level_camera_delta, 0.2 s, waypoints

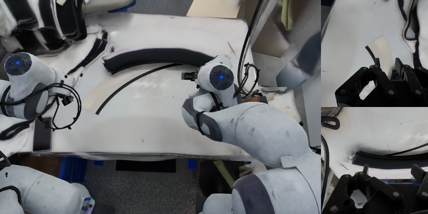R 174 882 541, -1 85 53, -100 -3 1, 88. L -347 878 455, 3 97 24, -51 -19 84, 37. Camera 1112, 2 91 42, 100 -2 0

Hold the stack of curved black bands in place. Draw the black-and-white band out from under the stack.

R476514528502499501501 L501516507498514504501
